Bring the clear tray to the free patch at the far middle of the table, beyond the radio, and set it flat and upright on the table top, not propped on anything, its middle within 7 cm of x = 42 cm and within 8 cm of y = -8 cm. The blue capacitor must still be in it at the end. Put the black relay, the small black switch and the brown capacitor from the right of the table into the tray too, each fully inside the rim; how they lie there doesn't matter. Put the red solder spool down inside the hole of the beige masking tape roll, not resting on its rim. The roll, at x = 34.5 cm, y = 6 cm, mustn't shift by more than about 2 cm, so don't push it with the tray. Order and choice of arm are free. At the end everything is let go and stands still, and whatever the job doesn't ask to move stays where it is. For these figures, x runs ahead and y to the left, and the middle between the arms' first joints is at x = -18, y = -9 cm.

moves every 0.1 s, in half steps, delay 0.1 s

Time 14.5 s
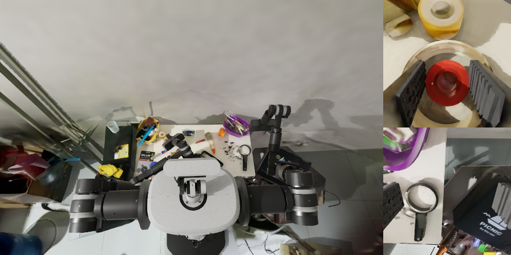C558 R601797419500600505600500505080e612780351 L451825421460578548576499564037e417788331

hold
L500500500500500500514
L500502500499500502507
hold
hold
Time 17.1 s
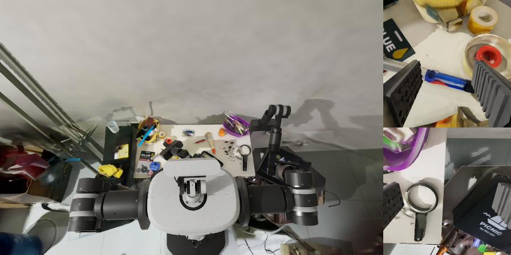C558 R601797419500600505600500505080e612780350 L447814402451574547569500572045e418792321

R489502499500508500460
R479502497502518501460
R455508496504536502460
R437512495505552503474
R419518494506558506487
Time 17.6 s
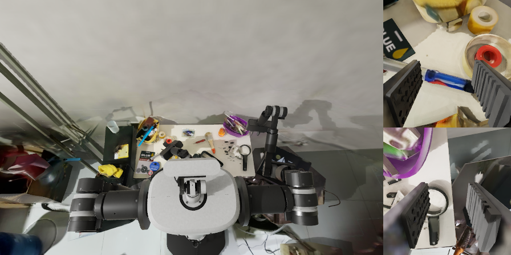C558 R596798418501600507599500483028e604782349 L447814402451574547569500572045e418792321

R413522493505564507500e410514473
R412528490503566506500e408510468
R420530493503564506500
R417532493504562509500
R415536492502564508500
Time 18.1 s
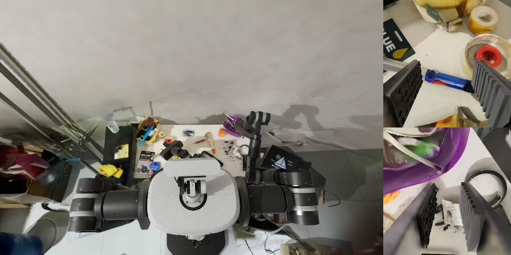C558 R576805418503599511569506428020e580785341 L447814402451574547569500572045e418792321

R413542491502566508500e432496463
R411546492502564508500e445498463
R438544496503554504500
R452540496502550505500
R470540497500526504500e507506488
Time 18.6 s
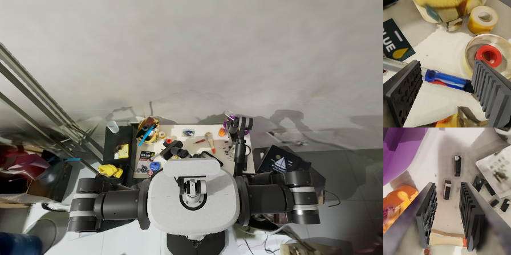C558 R559815417506599513515512402020e563784332 L447814402451574547569500572045e418792321

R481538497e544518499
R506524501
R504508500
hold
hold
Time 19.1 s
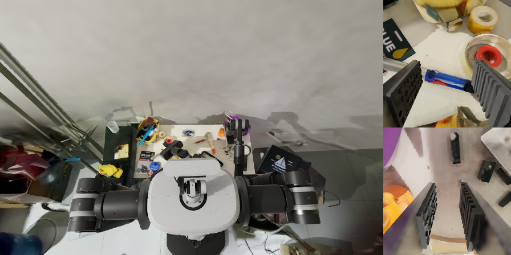C558 R555821417505599512508512401020e565785331 L447814402451574547569500572045e418792321

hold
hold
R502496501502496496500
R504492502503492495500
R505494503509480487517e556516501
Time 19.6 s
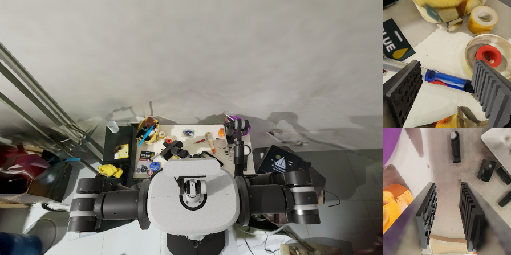C558 R555821417506599513510512401020e567786330 L447814402451574547569500572045e418792321

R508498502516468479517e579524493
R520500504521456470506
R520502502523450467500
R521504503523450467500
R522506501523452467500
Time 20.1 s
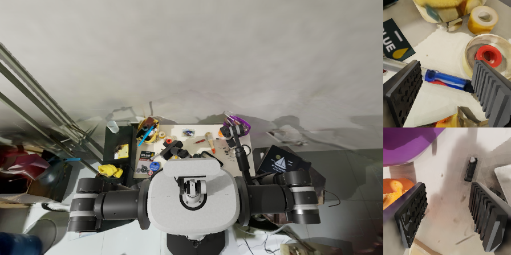C558 R558820419519592535548522415038e584790327 L447814402451574547569500572045e418792321

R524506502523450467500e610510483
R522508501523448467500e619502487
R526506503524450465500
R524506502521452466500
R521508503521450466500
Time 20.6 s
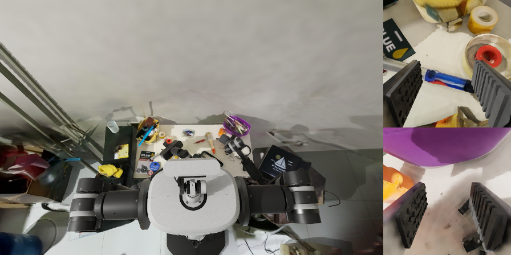C558 R562820420521574564586516452038e610792322 L447814402451574547569500572045e418792321

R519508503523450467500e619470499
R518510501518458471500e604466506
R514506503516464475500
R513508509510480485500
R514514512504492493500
